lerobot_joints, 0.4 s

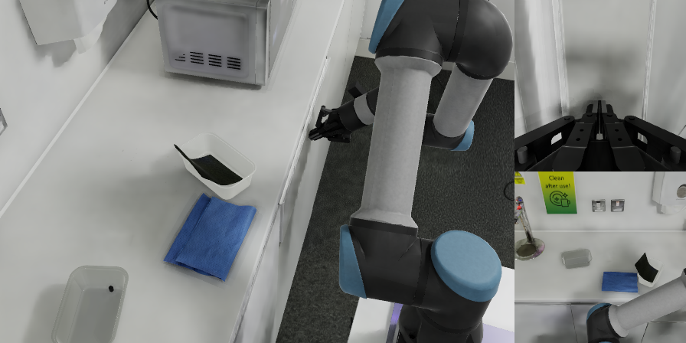R joints -263 -40 109 -161 -43 5, 382 -534 -87, 73 6 -69, -68 -4 -73, 1. Camera 128 665 1041, 23 -65 -72, -94 -33 0
{"j1.pos": -262.9, "j2.pos": -40.5, "j3.pos": 108.6, "j4.pos": -161.0, "j5.pos": -43.3, "j6.pos": 4.6, "grip.pos": 1}

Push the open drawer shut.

{"j1.pos": -262.6, "j2.pos": -40.4, "j3.pos": 108.2, "j4.pos": -161.1, "j5.pos": -43.2, "j6.pos": 5.1, "grip.pos": 0}
